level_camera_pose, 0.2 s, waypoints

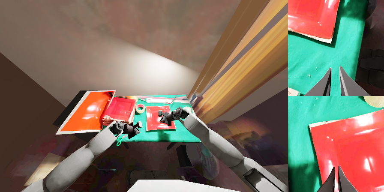R 146 669 326, -55 83 10, 21 2 98, 5. L -49 675 243, 60 78 16, 25 0 -97, 15. Base. Camera 742, 0 72 69, 100 1 0
R536667331445583510521502598005 L488669311560578516525500403015 B500500500

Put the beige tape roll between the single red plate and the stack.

R532665334445582511521500598014 L484670310560578516526500403022 B500500501
